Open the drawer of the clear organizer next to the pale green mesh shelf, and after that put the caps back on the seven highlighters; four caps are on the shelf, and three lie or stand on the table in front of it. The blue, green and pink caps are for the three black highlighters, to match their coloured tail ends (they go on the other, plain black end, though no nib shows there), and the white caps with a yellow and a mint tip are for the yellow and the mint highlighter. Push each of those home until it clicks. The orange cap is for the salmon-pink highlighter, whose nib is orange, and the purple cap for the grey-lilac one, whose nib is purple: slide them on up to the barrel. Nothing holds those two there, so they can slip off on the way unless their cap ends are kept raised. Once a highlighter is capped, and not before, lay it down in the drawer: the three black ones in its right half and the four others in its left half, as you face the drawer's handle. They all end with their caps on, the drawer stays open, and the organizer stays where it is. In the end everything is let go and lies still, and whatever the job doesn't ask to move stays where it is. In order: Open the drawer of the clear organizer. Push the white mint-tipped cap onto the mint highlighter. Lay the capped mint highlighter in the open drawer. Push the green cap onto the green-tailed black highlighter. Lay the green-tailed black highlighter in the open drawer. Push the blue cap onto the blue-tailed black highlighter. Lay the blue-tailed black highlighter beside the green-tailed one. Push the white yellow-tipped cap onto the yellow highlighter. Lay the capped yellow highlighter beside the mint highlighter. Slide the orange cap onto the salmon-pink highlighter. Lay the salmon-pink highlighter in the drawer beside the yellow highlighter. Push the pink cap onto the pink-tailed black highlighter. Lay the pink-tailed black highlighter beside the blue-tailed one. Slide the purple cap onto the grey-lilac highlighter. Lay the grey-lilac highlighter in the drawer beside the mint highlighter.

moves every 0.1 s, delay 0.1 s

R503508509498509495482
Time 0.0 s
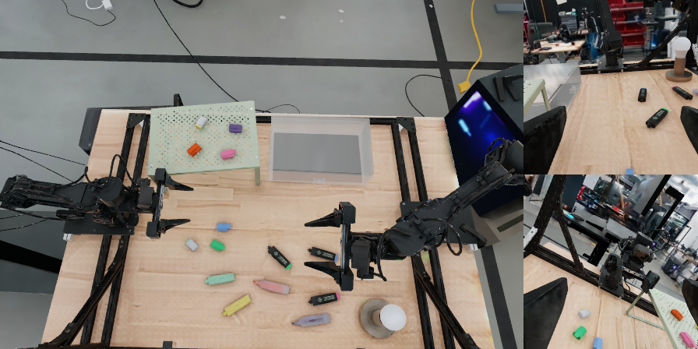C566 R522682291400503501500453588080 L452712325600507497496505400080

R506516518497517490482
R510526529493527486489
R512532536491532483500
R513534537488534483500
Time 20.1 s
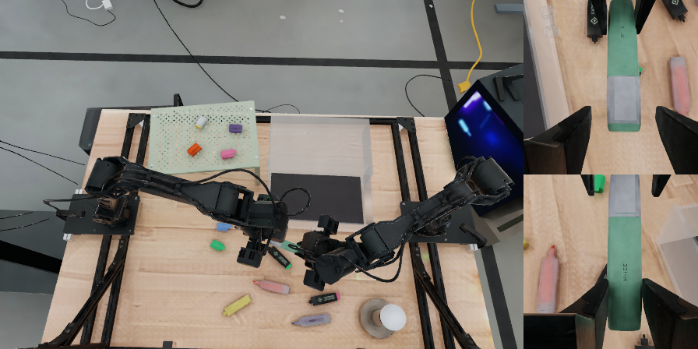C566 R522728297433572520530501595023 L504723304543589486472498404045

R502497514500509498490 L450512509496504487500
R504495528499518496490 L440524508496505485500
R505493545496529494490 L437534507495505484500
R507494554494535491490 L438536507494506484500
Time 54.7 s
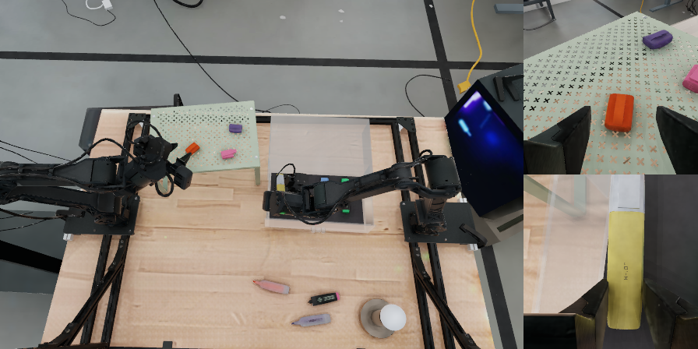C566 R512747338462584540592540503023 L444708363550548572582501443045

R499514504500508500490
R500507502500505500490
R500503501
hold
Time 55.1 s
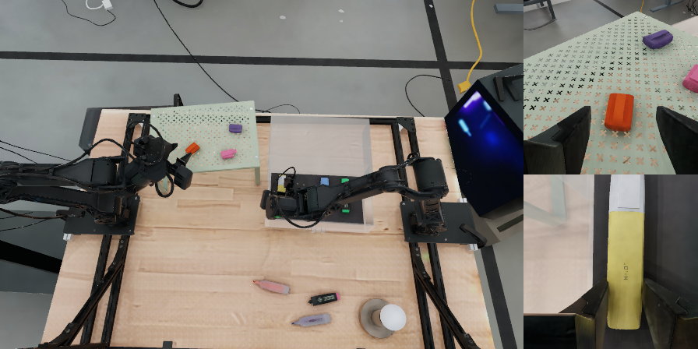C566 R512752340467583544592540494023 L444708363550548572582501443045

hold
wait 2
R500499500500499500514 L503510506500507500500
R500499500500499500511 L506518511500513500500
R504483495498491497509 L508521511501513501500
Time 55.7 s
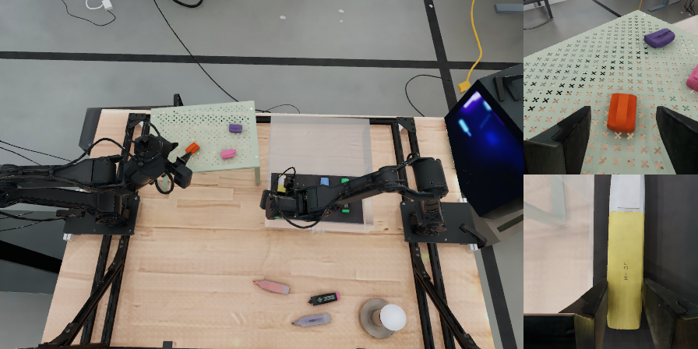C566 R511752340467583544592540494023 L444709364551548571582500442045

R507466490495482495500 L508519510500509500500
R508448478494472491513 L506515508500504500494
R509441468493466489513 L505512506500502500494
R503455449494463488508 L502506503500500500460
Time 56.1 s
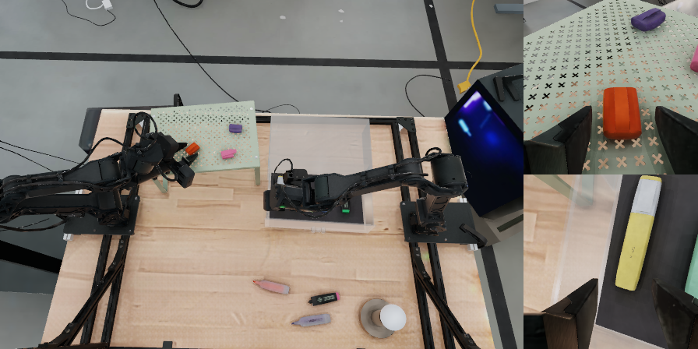C566 R514737334464589528593532517041 L447718368561549563572500431042

R500475435495463487500 L500503501500500500460
R494494427497464486500 L500501500500500500472
R492503427498464486500 L500501500500500500475
R492508427501464486500 L507491488499508502475
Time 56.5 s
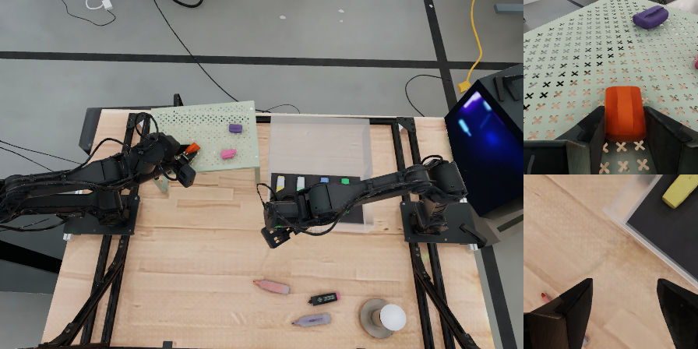C566 R513728308473596505578518560045 L448719369561549563572499431026

R492508427502464486500 L514481477498516503475
R493517436503466488500 L526480458496526505490
R493524446504469489500 L534486445496531506490
R496528468504477492500 L538492437496534507490
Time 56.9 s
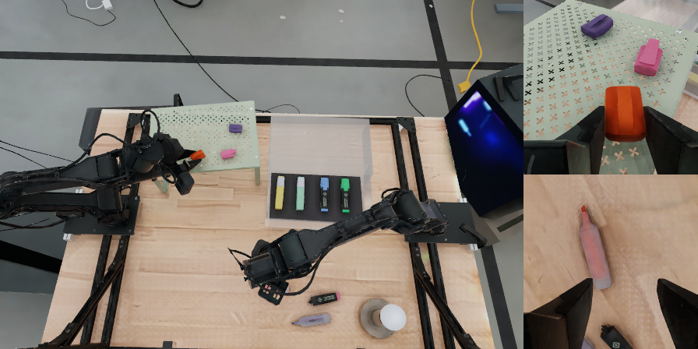C566 R511732283489599499547506588045 L453713360570553548557499418026

R498525485503484495500 L538495438497533507490
R499515497501492497500 L538498438498533508490
R498504499 L537499437499534507490
L534501443500531507490
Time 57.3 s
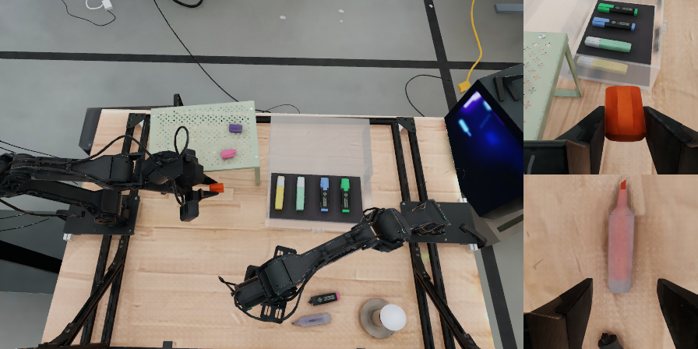C566 R511742275498600501525499597045 L470711332577564505508498400026

L530501448501528506490
L523500462501520504490
L516500473501514503490
L508501488500507502490
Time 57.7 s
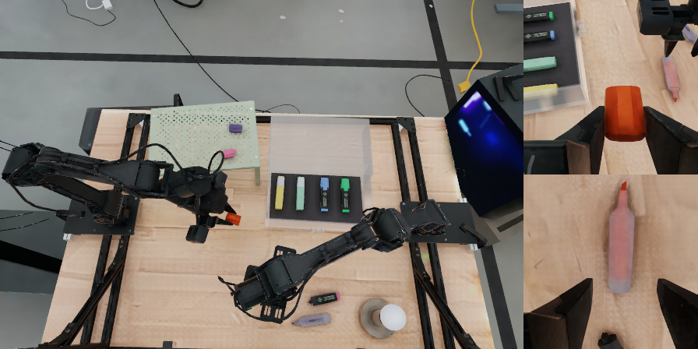C566 R510742275498600501524499597045 L480712314569569480474498403026

L502500496
hold
hold
hold
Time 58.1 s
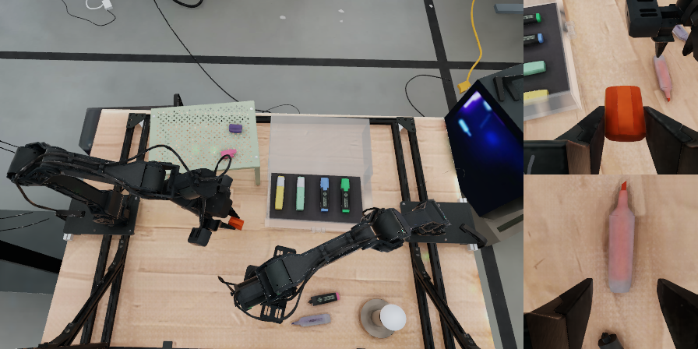C566 R510742275498600501524499597045 L481712312567570477470497405026

hold
R503513499
R504526498
R505531499
R504528499500501500500
R503520499500501500495
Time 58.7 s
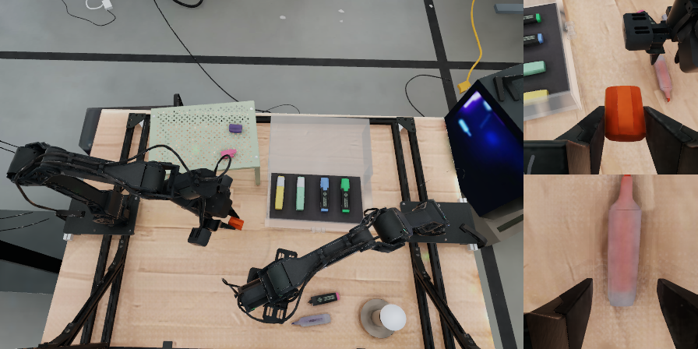C566 R512751275499600501524499597045 L481712312567570477470497405026

R502516500500501500495
R501508500500500500460
R500503500500500500460
R500500500500500500472
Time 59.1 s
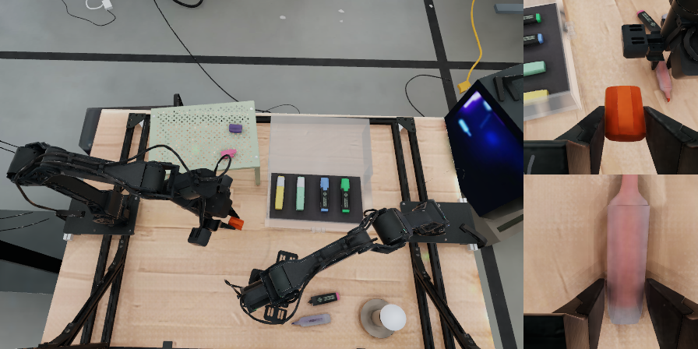C566 R513756275498600501525499597026 L481712312567570477470497405026

R500500500500500500477
R500501500500500500477
R500500500500500500477
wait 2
R501486502501501503490
R502473504501501505490
R508458515502502508490
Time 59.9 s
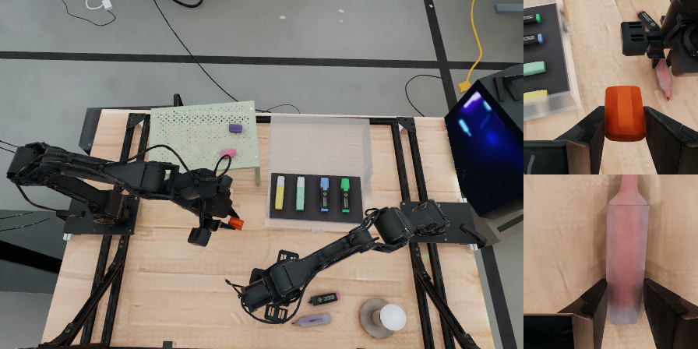C566 R513753275496600501526500597024 L481712312567570477470497405026

R513451525503502511490
R517457534503503511490 L513506495
R519465536502503510490 L526512491
R518475533502502508490 L531516490
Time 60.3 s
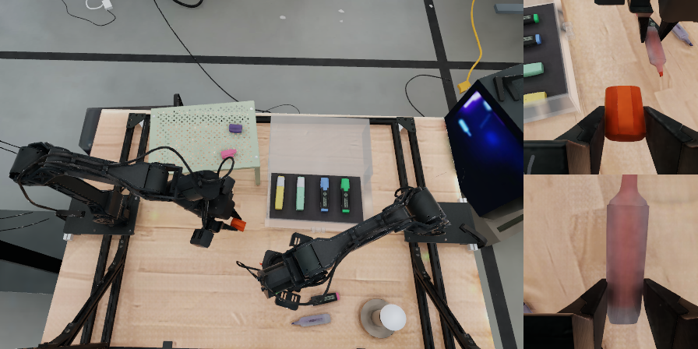C566 R518736285483598505529500596024 L484714311567570476469497405026

R515481528502501507490 L530515490
R511488521502501505490 L523512492
R508492516501501504490 L517508494
R504496508 L509503498
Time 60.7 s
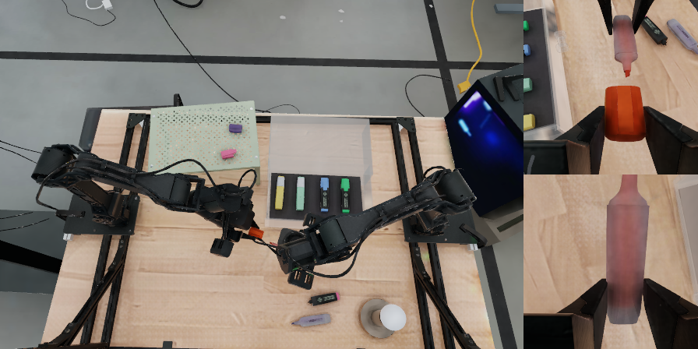C566 R523729295475596508531501595024 L494719307567570477469497405026

R502499502 L503501500
hold
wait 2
L506504499
L512509497499499500490
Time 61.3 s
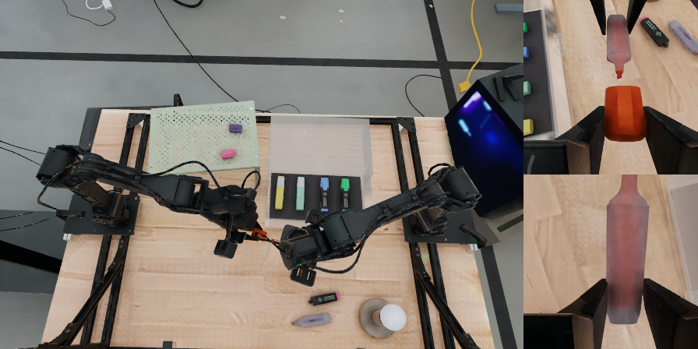C566 R524728296473596508531501595024 L496720306567570477470497405026

L515508496
L516505495
L515504495
L515504495
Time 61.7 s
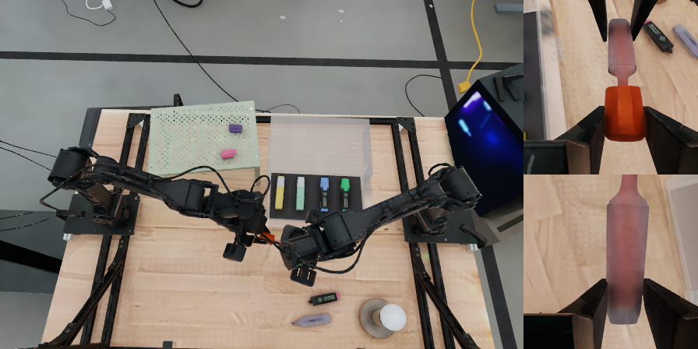C566 R524728296473596508531501595024 L502723305567570477470497405026

L512504496
L509503496
L507502497
L506502498
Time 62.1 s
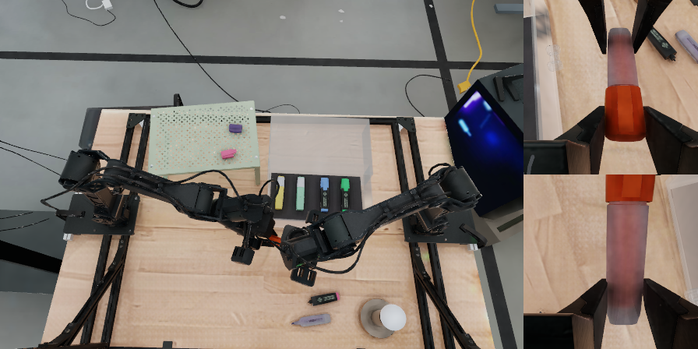C566 R525728296474596508531501595024 L506724303567570477470497405026

L504501499
R498498501
R497498501
R497498500
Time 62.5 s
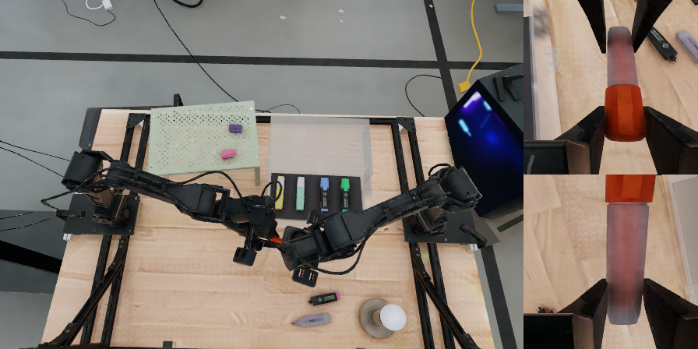C566 R526729296475597508531500595024 L507725303567570477470497405026

R497498501
R498499501
R498499501
R497498501
R497498501
R498499501
R498498501 L501499500500500500521
R497498501 L501500500500500500521
R497498501 L501500500500500500518
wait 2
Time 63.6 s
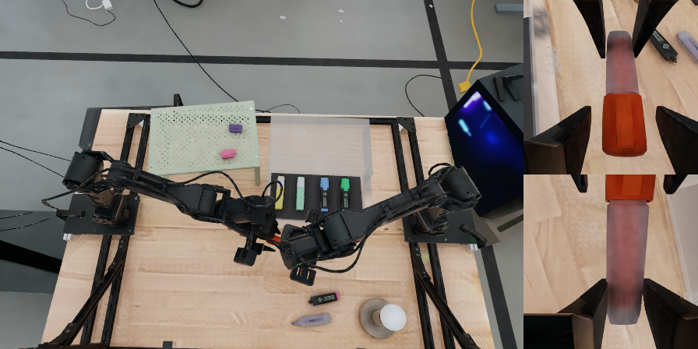C566 R524728297473596508532501595024 L507725303567570477470497405045

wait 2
L486493511500495498500
L472488524499490496500
R498494515500509500490 L461484542499483494500
R496489529500518499490 L457483554499480493500
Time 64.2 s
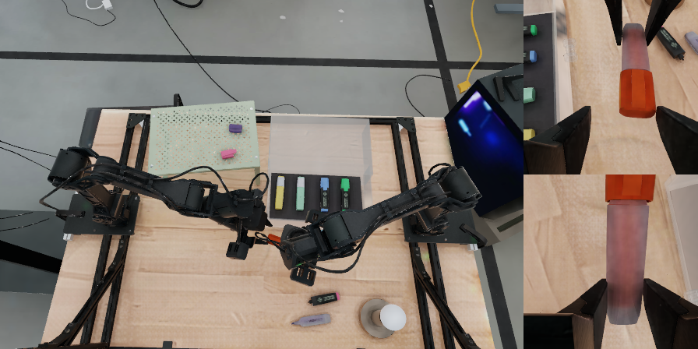C566 R524728297473596508532501595024 L500721309571568483479497402045

R493481548500529500490 L456484562500478492500
R492478559501536500490 L458484562500479492500
R492490561498538498490 L459485563501479492500
R493503557495537497490 L460486565502479493500
